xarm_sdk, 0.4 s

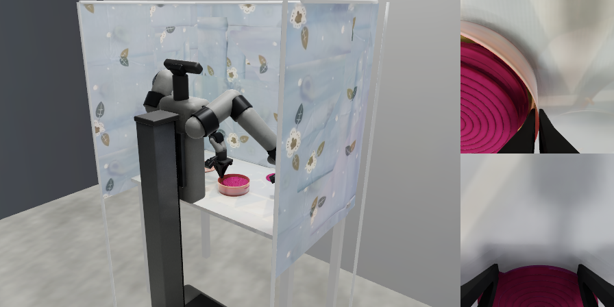R 441 -244 12, -1 -1 -100, 72 70 -1, 71. L 329 97 57, 1 -1 -100, 1 100 -1, 3. Camera -1073 -1116 852, 72 60 -34, 64 -77 0
right.set_servo_cartesian([441.4, -244.2, 12.4, -179.2, 0.0, 134.2])
right.set_gripper_position(671)
left.set_servo_cartesian([329.4, 97.0, 57.2, -179.6, 0.3, 179.3])
left.set_gripper_position(30)

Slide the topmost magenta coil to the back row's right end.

right.set_servo_cartesian([453.3, -255.9, 17.4, -179.5, 0.8, 133.8])
right.set_gripper_position(678)
left.set_servo_cartesian([327.9, 94.6, 57.3, -179.4, 0.3, 179.3])
left.set_gripper_position(0)
